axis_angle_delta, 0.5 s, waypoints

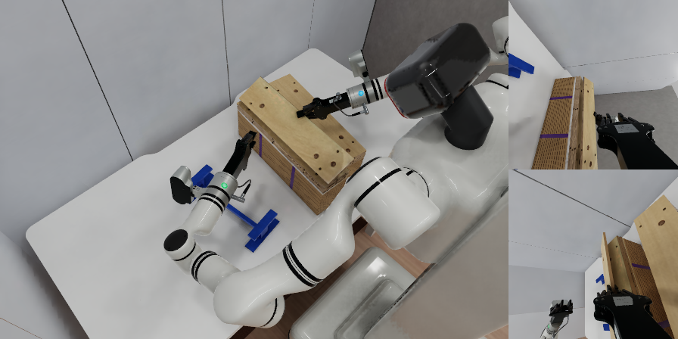R 381 -46 204, 56 74 -38, -3 -43 -90, 8. L 364 155 278, 41 -91 -10, 1 -10 99, 23. Camera -90 553 1032, 42 -38 -82, -67 -74 0

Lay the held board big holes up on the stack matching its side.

right position: 0.2 -0.4 -1.2; rotation: -0.53 0.52 -0.67 0.4; gripper: 0.6
left position: 0.1 0.2 0.1; rotation: -0.41 -0.27 0.87 0.3; gripper: 2.4
